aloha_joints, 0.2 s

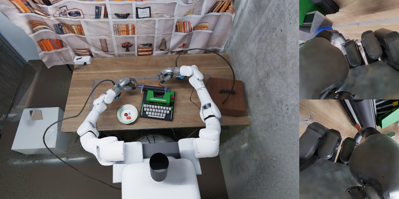R joints -14 -28 -31 -66 -19 16 56, 612 -67 145, -36 42 -83, -92 -28 26, 0, tips -40 -160 226, -41 -165 226, -14 -138 140, 5 -143 133, 20 -150 124. L joints 23 45 52 -64 4 -27 1, 623 117 101, 1 -71 -71, 100 1 0, 0, tips -56 164 213, -58 169 214, -32 150 130, -9 154 129, 2 168 111. Camera -173 44 1332, 47 -2 -88, -6 -100 -1
[0.405, 0.783, 0.902, -1.123, 0.062, -0.470, 0.009, 0.00, -0.056, 0.164, 0.213, -0.058, 0.169, 0.214, -0.032, 0.150, 0.130, -0.009, 0.154, 0.129, 0.002, 0.168, 0.111, -0.247, -0.491, -0.540, -1.149, -0.327, 0.287, 0.979, 0.00, -0.040, -0.160, 0.226, -0.041, -0.165, 0.226, -0.014, -0.138, 0.140, 0.005, -0.143, 0.133, 0.020, -0.150, 0.124]

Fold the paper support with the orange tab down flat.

[0.405, 0.783, 0.902, -1.123, 0.062, -0.470, 0.009, 0.00, -0.056, 0.164, 0.213, -0.058, 0.169, 0.213, -0.032, 0.150, 0.130, -0.009, 0.154, 0.129, 0.002, 0.168, 0.111, -0.238, -0.469, -0.559, -1.117, -0.343, 0.292, 0.956, 0.00, -0.040, -0.160, 0.226, -0.041, -0.165, 0.226, -0.014, -0.138, 0.140, 0.005, -0.143, 0.133, 0.020, -0.150, 0.124]
